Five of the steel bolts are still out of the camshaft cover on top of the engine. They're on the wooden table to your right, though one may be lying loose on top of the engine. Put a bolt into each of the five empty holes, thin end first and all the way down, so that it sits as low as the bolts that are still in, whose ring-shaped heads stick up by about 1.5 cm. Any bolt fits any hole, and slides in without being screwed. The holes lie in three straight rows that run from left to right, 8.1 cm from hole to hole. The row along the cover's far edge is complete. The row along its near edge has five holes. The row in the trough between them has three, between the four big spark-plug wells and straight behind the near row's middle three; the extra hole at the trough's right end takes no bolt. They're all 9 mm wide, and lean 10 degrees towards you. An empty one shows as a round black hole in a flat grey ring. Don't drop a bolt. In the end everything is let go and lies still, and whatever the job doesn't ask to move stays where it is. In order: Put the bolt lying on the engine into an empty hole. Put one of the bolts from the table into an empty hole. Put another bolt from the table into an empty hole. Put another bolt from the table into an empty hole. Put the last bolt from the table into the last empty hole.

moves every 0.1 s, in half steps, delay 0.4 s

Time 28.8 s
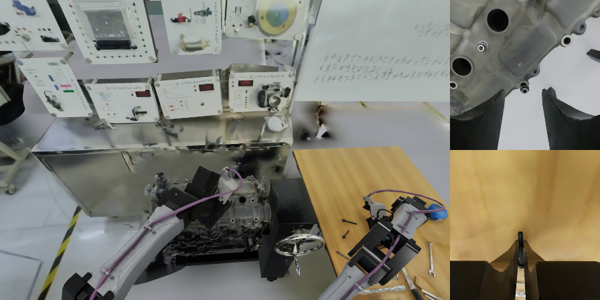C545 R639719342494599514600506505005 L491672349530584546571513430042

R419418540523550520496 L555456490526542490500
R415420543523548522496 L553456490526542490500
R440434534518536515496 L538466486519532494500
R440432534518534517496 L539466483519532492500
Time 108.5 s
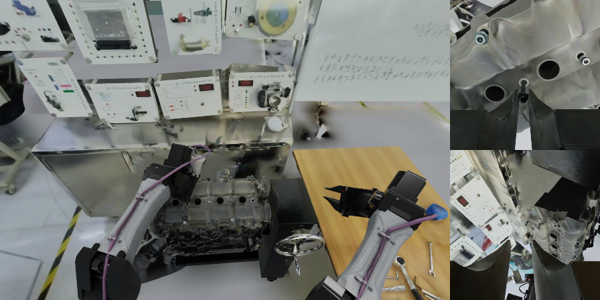C545 R579648355485568571484570430023 L468674368513587547591508460010

L500508498
L500508498
L500508498
L500508498
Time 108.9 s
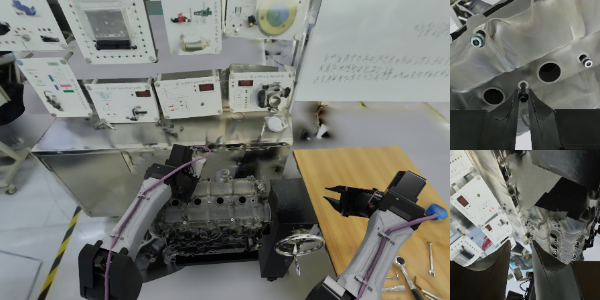C545 R579648355485568571484570430023 L468675368512588545591508460010

L500508498
L500508498
L500508498
L500508498
L500508498
L500506498
L500504498
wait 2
L501488496498500500521
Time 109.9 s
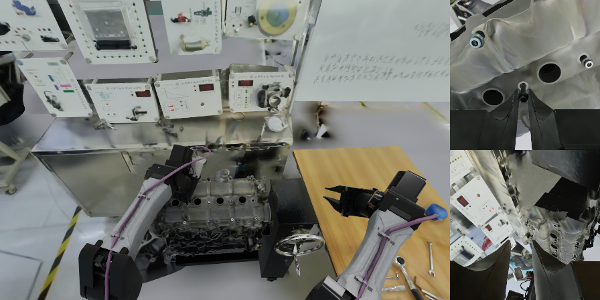C545 R579648355485568571484570430023 L468676369512588545591508460010

L501474496498500500521
L503442495500500500516
L508408500
L511382504510500498500
L513376501510500498500
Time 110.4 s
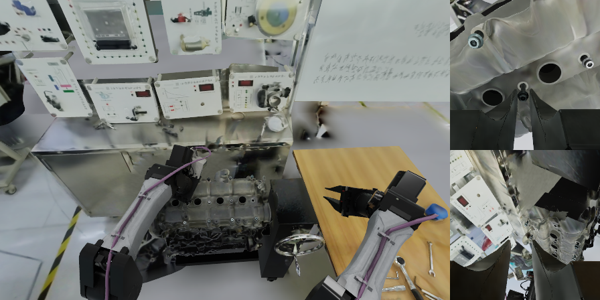C545 R579648355485568571484570430023 L468677368512589544591507460021

L515416503508500498500
L513456505507500496500
L510484500
L509488496
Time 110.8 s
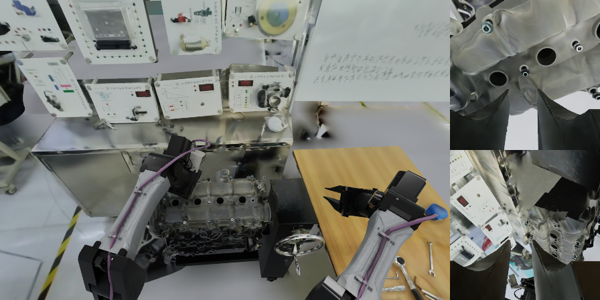C545 R579648355485568571484570430023 L468665366511590542591507460029

L509486496
L509486496
L508486498
L508490498
